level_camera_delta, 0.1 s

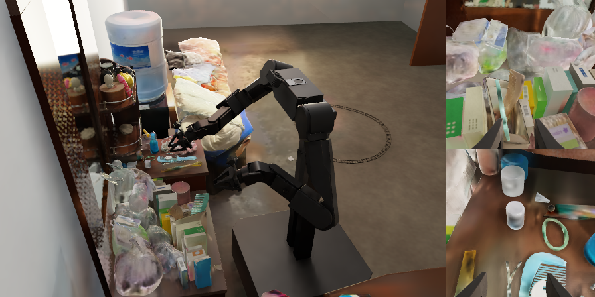R -248 1169 1715, -84 48 -26, -30 -1 95, 42. L -25 1095 1353, -95 31 -7, -9 -6 99, 23. Base. Camera 1254, 0 56 83, 100 0 0

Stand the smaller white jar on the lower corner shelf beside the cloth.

R480508494499500501499 L500500500500500500501 B500500498
